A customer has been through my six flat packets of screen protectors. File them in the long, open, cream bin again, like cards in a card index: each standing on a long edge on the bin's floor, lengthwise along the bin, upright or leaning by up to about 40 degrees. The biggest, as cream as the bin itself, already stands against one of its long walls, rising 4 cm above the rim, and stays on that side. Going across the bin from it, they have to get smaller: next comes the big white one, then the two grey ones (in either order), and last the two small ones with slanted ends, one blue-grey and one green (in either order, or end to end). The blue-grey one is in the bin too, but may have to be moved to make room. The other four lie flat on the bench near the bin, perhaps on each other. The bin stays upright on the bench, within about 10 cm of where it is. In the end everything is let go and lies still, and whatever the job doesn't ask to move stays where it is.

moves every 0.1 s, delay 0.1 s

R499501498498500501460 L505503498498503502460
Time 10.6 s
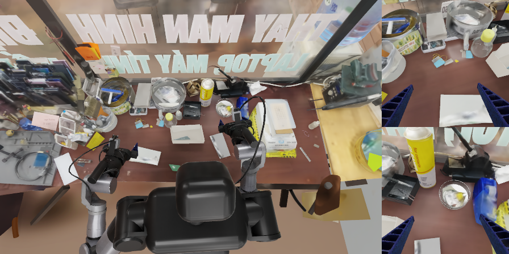C573 R555769347484560578598499520104e570762244 L421767316517558580598500480103e410741198

R498501496496499502460 L510505495496506504460
R498501493493499504460e522495511 L520510492493511507464
R498502490491499505460e529493514 L527514489491515510483
R496503486488497506466 L534517486489519512494
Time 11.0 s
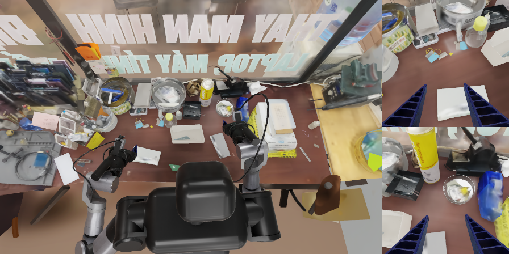C573 R554770345481565574598505521058e573761246 L426770313520564575596504471060e407740200

R494503484485497508482 L538519484488522513500
R495503484484497509495e520489521 L540519484488523514500
R494503482484497510500e525488517 L539519484488523514500
R497505481483497509500 L539518484489523513500
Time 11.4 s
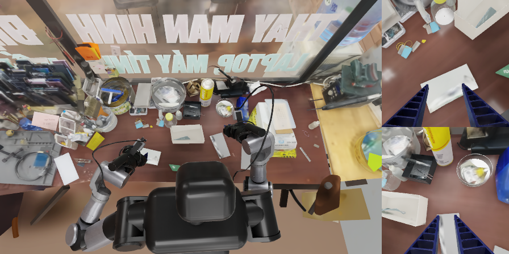C573 R550772337467577555594524523025e581757254 L442779306526582552578514439054e397736215

R494504482483497510500 L538518484489523514500
R494504482483497511500 L539518484490524513500
R495505481483496510500 L539518485490524513500
R495505481483497510500e521487505 L538519484490524513500
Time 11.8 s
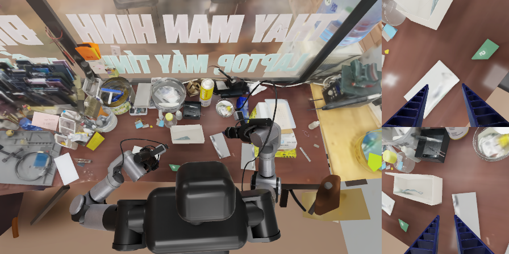C573 R547773329453581535588542521025e588753259 L456786299523592532553516417054e396737236

R494506481483497511500 L539519485491525513500e526500562
R494506481484497510500 L538521485491525512500e530496559
R494504482484497510500e511491504 L535521485491525513500
R495504485487497508500e513490503 L531523486492522511500
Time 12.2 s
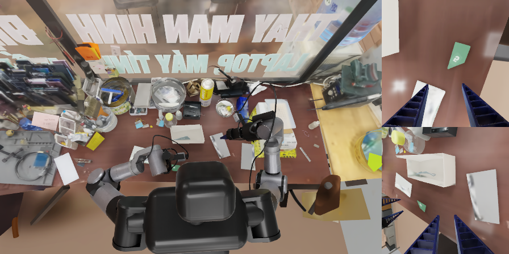C573 R543775319437577510577562512025e594749261 L474796291511599510513508401054e410740263

R496504489489498507500 L527525488494519509500e535498531
R497503492492498505500 L515523493496511506500e519492523
R498502494495499503500e511492500 L507519498498505503500
R498501497e512493498 L501511499
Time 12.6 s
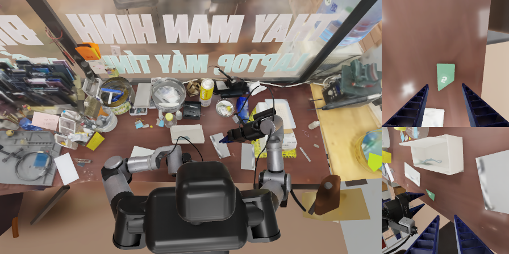C573 R542776315430571497571570505025e597747262 L483805287501600500490501400054e423740274

R502503498 L501503499e501497504
Le500496504
hold
hold
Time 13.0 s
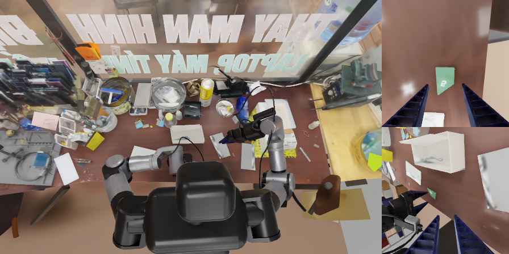C573 R541777314429571496570571504025e600745262 L484807286501600500489500401054e423740275

hold
L501507500
L503514500
Re513490499 L503517499e503495506
Re517487499 L503515498e502493508
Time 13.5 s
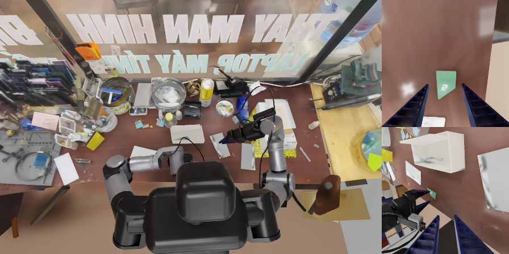C573 R541777314429571496571571504025e600745262 L484809287501600500489500401054e424740274

R502502499 L499511501
L500510501
L501506500500501500460
Re512489500 L500502499500501500460e501497504
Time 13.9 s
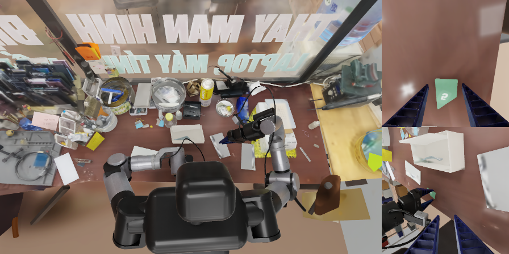C573 R542777314429571496571571504025e603743261 L485815287500600500489500401047e424739276

Re511490500 L500500499500500500460e501496504
R501502499 L500500499500500500467
L500500499500500500467
L500500500500500500467
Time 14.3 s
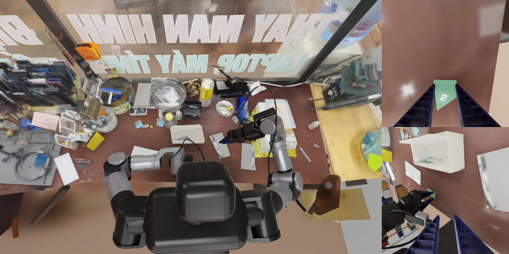C573 R542777314430571496571571504025e605741261 L485815286501600500489500401034e424738277

hold
hold
hold
hold
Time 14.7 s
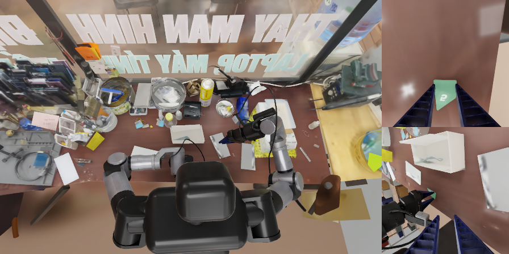C573 R541777314429571496571571504025e606740261 L485815286501600500489500401034e424738277

L500492500
L500484500
Re510489500 L502478504499496499490
Re513487500 L503477506498491497490e496484511
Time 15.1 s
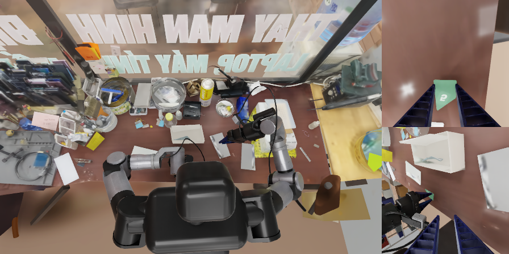C573 R541776314429570496570571504025e606740261 L485811286500600499490499400034e423736278

R502501499 L504480510496483495490e491484508
L504483513494477493490
R499499501 L504485514493474492490
Re509489501 L504486513492473492490
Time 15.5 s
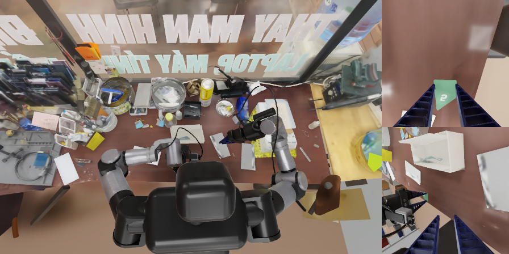C573 R542777314429571496571571504025e608737261 L486803289510599492517491402034e420732280

R495500499e509489501 L505485513491473491490
R492500497 L504485513491473491490e486496493
R482498494 L504485513491473491490e486497491
R475498493 L504485513491474490490
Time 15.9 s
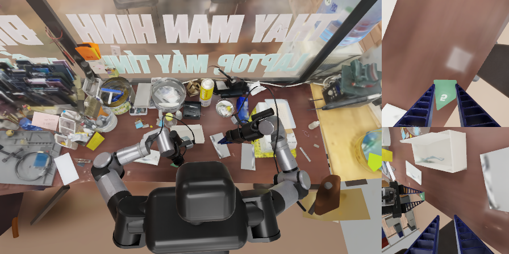C573 R539776314430571496571570504025e610736261 L489797294527595486552474418034e415731276

R465498489 L504485513491474490490
R460498487 L504486514491474490490
R456497485 L504485513491474489490
R454497485 L503485513490474489490
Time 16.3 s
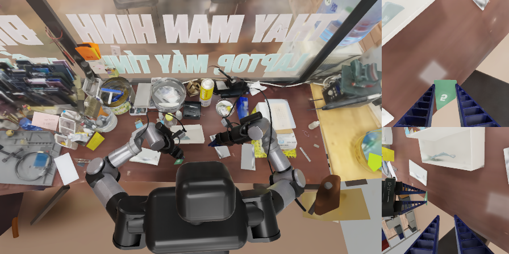C573 R525776310430571497571570503025e606739263 L491790299546588488573455448034e409732271

R455497485 L503485513490475488490
R457497485 L504486513491474488490
R463497486 L503487511492477490490
R469497488 L503487509493480490490
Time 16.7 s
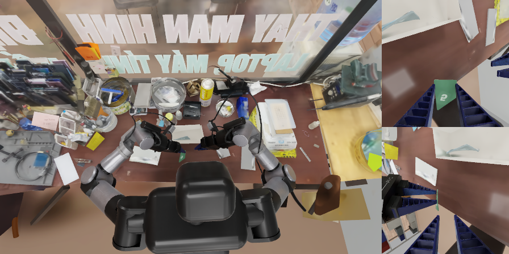C573 R509775306430571497571570503025e599743266 L493784304562579495577439481034e405733264

R479498491 L502491507495486492490e498510484
R485499493 L500495504496491495490e500509488
R493500495 L501497502498495497490
R497500496
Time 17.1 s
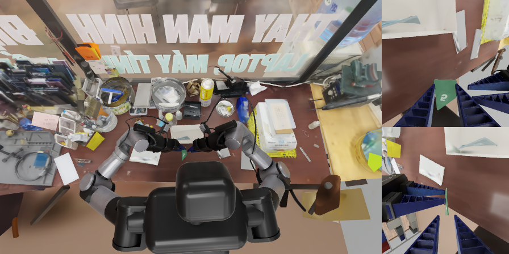C573 R500774303430571497571570504025e594745269 L494780307570571504571430504034e403736258

R499501498
R499501498
R499501498
hold
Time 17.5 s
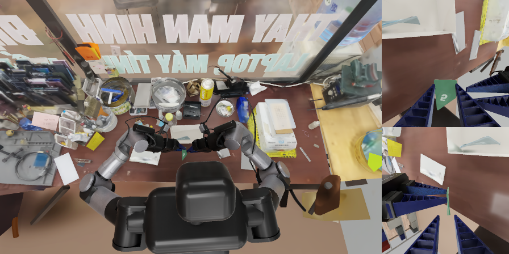C573 R499774302429571497571571504025e594745269 L494780307571571504571429504034e403737257

hold
hold
hold
R496506498500500500495
R492512497501500500495
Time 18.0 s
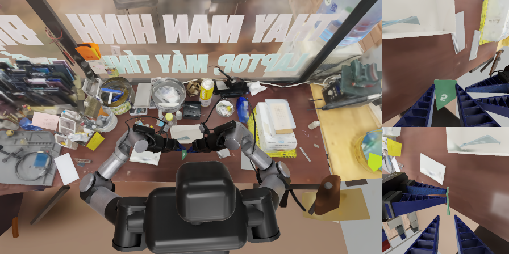C573 R499775302429571496571571504024e594745269 L494780307571571504570429504034e403737257

R489513496
R489511497
R494506498500500500480
R498502498500500500480
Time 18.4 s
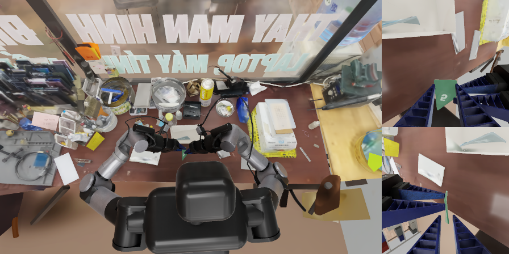C573 R495779301430571497571571504014e592747268 L494780307571571504570429504034e403737257

R499500499500500500493
R499500499500500500493
R499500499500500500493
L500500500500500500520
L500500500500500500520
L500500500500500500516
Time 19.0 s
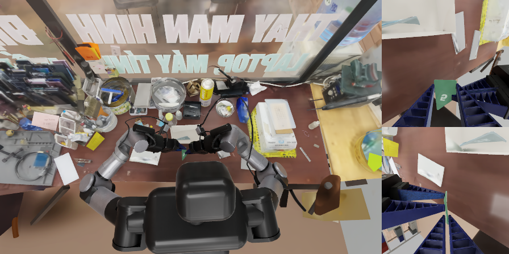C573 R495780301430571497571570504007e592747268 L494780307571571504570429504043e403737257

hold
hold
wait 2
L497497500
L493493500
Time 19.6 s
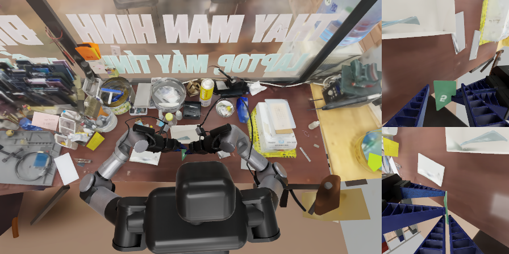C573 R495780301430571497571570504007e592747268 L494780307571570504570429504052e403736257

R501500503498503498493 L488489499500500502500
R503500505497506497493 L485487498500500503500
R504499510496512494493 L490490499500501507500
R506499514494517491493 L494496501499501512500
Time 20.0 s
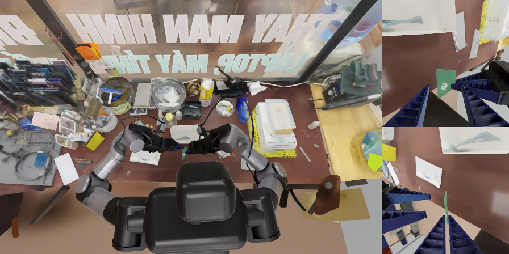C573 R495780302431573498573569499007e591747268 L490776307569572504572430504052e400734257

R506498516493519490493 L498498500499501515500
R508499517492522488493 L499500500500501517500
R508498517492523488494 L500500500500502516500
R507497517492523489494 L500499499500501514500
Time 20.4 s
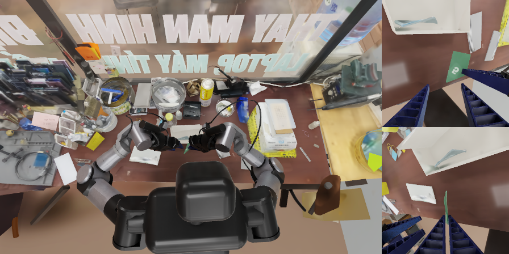C573 R499780308445583508577554467007e588745273 L488776307553585503585447506052e403729266

R508498518492523489494 L500499500500501510500
R508499519492523489494 L500500500500501506500
R508499519492524490494e489480525 L499501501500500503500
R508499518491524490494e492476526
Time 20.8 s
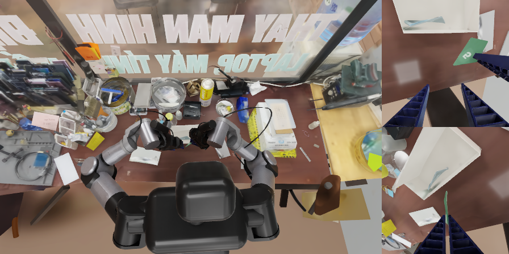C573 R503780316464592513567535435007e580743281 L488775307540592502592460505052e407726274

R511499520492524489494
R509499518492525490494
R508499518492525491494
R509498518491525491494e486476519
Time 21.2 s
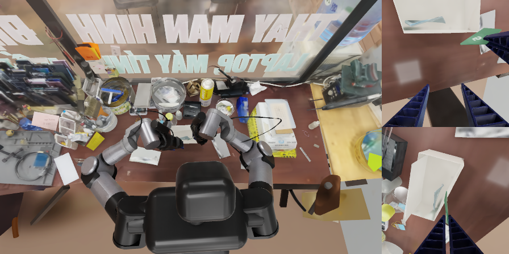C573 R507779324485598510537515408007e574734291 L488775307539592502592461505052e407725274

R508498517492523492494e490473519
R510499518494520492494
R507500512496514494493
R503499507497510497493
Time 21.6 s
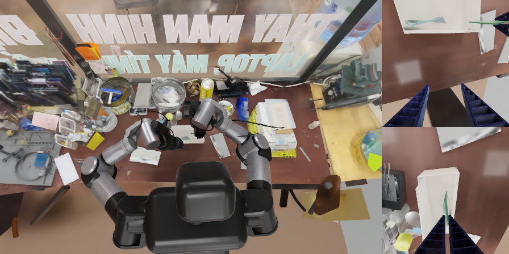C573 R510779329497600502509502400007e568727296 L488776307539592502592461505052e407725274

R501499503499505499493e502488506
R500499502e505490505 Le498495501
R503499503 Le498495501
hold
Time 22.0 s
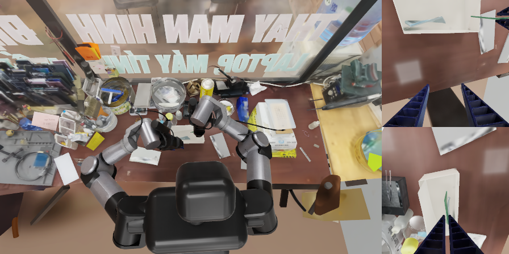C573 R511779331500600500500500400007e568723298 L488776307539592502592461505052e407725274

hold
hold
hold
hold
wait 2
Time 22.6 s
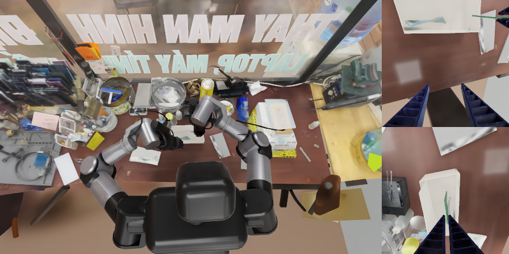C573 R511779331500600500500500400007e568723298 L488776307539592502592461505052e407724274

R500509500
R501517499
R501531498
R500539499e504505497
R500541497e503504498
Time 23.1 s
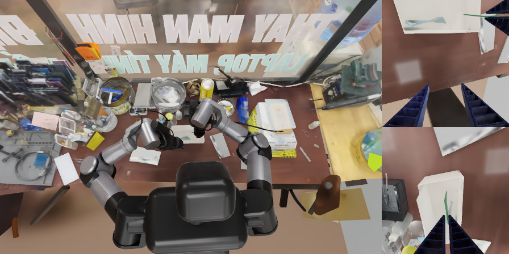C573 R511785332499600501500501400007e569726297 L488776307539592502592461505052e407724274

R504538500
R501532498
R500527497
R499520499
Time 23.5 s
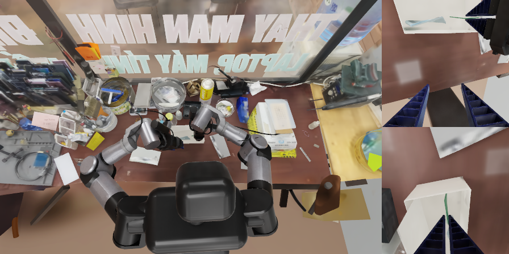C573 R511802332500600501500501400007e569729295 L488776307539592502592461505052e407724274

R500516498
R499512498
R499510498
R499505499499499500514
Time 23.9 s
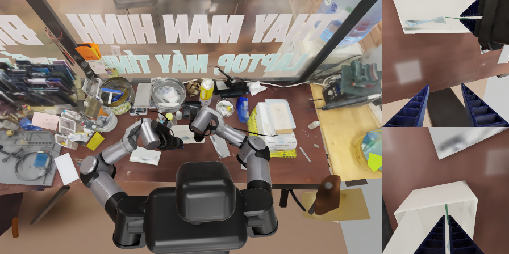C573 R512808332500600501500501400007e568731294 L488776307539592502592461505052e407724274

R499502499499499500506
hold
R498500499
hold
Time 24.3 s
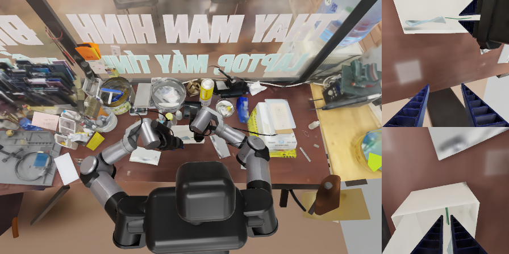C573 R512809331500600500501500400013e568731294 L488776307539592502592461505052e407724274

hold
hold
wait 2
R500494500
R500487500
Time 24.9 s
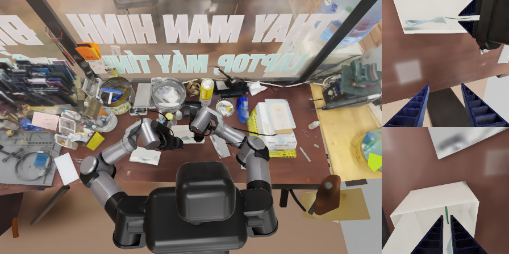C573 R511808331500600500501500400013e568731294 L488776307539592502592461505052e407724274

R501479501
R501476501
R500465502
R500456502
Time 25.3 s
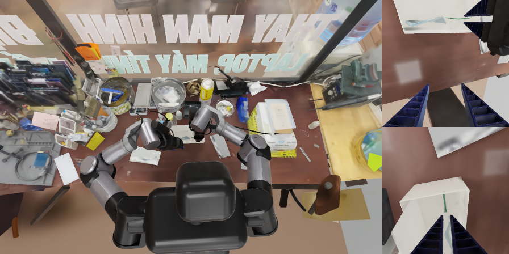C573 R511800330500600499501499400013e569728295 L488776307539592502592461505052e407724274

R501461503501498500500e507475511
R503470502501497500500e509476510
R510484500501490499540
R513494497501484499540
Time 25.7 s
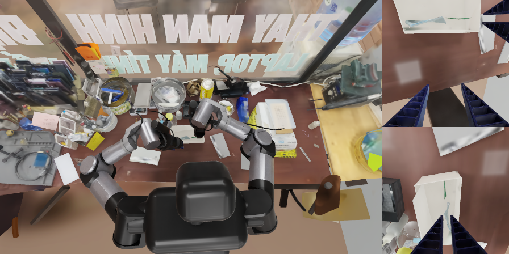C573 R511786331499600499504499400013e571720299 L488776307539592502592461505052e407724274

R518499495500479499540
R521499494500474500540e520487500
R523501494500473500533e522486500
R523502495501472499517
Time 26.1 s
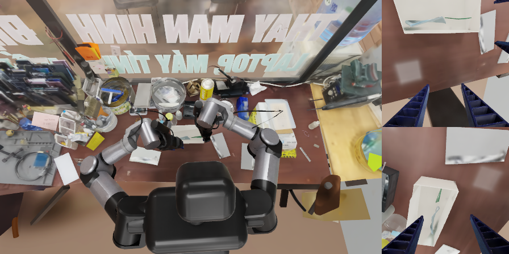C573 R519784329499600500541500409080e578717299 L488776307539592502592461505052e407724274

R521504494500472499500
R521506493500472499500
R522509493500472500500
R522511492500472500500
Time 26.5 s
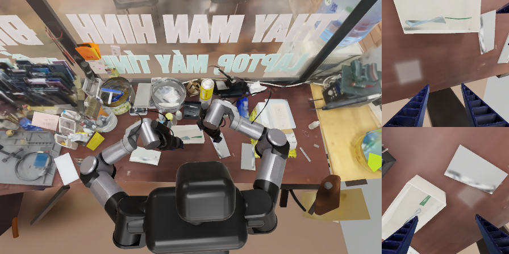C573 R526786327500600500572500431091e584714298 L488776307539592502592461505052e407724274

R523514492500473499500
R522515492500473499500
R522518493500472499500
R522520493500472499500
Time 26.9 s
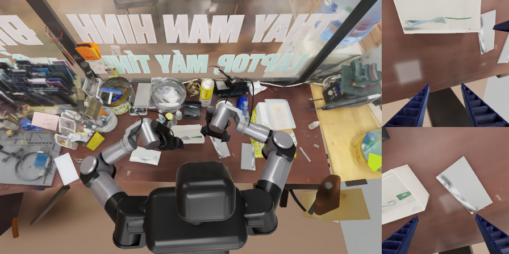C573 R536792323500600500596501473091e591715294 L488776307539592502592461505052e407724274

R523523492499473499500
R523525492499473500500
R520528493500477500500
R517531493500481499500
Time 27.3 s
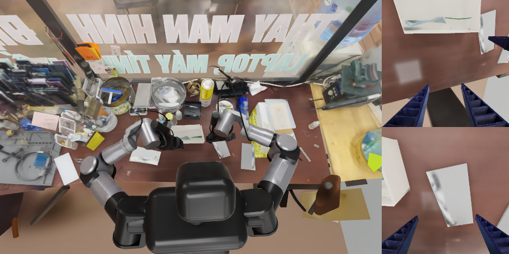C573 R544801321499600500599501515091e596717291 L488776307539592502592461505052e407724274

R510527495499489499500
R506522497499497499500
R502511499
R502504499
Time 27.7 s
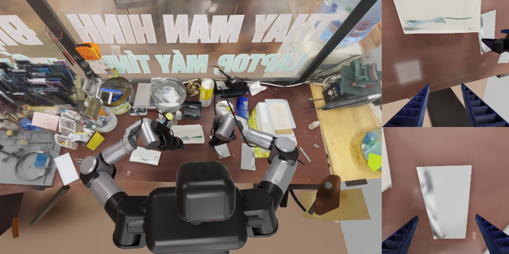C573 R547810320500600500596500528091e596720289 L488776307539592502592461505052e407724274

hold
hold
hold
R500506500
R501511500
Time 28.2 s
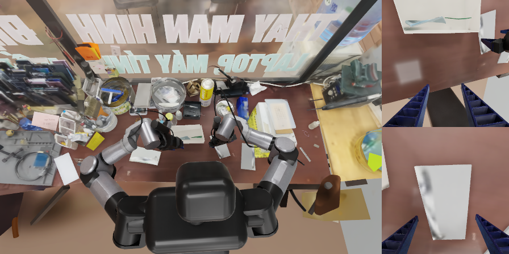C573 R547811319500600500596500528091e596720289 L488776307539592502592461505052e407724274

R502513498
R501512499
R500507499500500500460
R501502499500500500460
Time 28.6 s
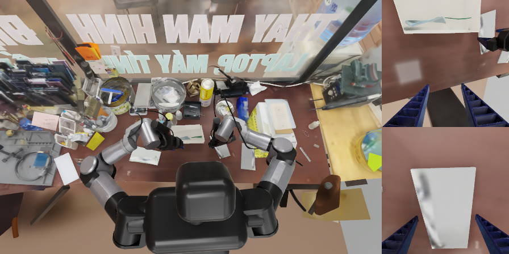C573 R547816320500600500596500529091e595722289 L488776307539592502592461505052e407724274

R501500499500500500460
R502500499500500500460
R502500500500500500460
R502500500500500500460
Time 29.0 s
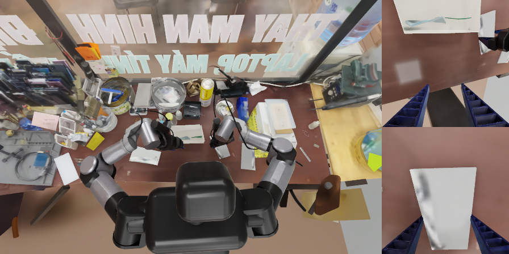C573 R547816319500600500596500529074e595723289 L488776307539592502592461505052e407724274

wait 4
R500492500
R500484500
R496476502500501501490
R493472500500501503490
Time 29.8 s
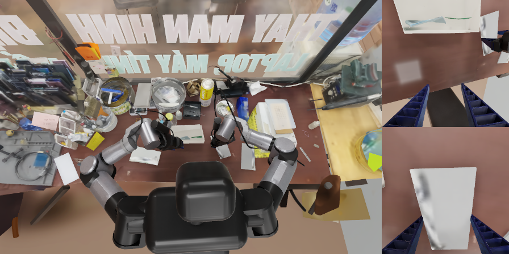C573 R548812319499600499596501528074e597720289 L488776307539592502592461505052e407724274

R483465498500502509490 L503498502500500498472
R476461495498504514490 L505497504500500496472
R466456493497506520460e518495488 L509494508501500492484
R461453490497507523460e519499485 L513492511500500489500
